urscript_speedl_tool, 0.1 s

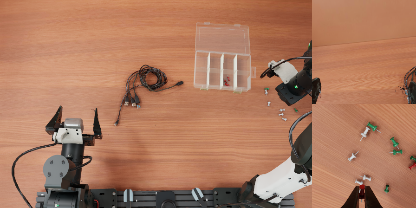R 401 805 272, 1 100 -1, 85 0 53, 7. L -224 708 199, 2 9 100, 99 13 -3, 93. Camera 881, -1 96 30, 100 1 0

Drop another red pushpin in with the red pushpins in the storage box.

speedl(in_tool([0.103, -0.111, -0.002, 0.01, 0.00, 0.16]), a=5) # right
rq_move(255) # right
speedl(in_tool([0.000, 0.000, 0.000, 0.00, 0.00, 0.00]), a=5) # left
rq_move(0) # left
